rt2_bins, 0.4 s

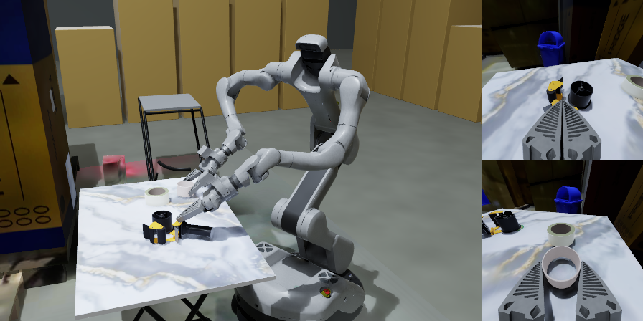R 441 -351 27, 79 -21 -57, -25 -97 0, 91. L 712 -62 81, 61 -56 -57, -68 -73 -1, 0. Base. Camera 1611 1086 835, -69 -64 -34, -68 73 0

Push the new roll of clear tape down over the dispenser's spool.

0 127 129 128 129 129 128 0 128 128 128 128 128 128 255 128 128 128
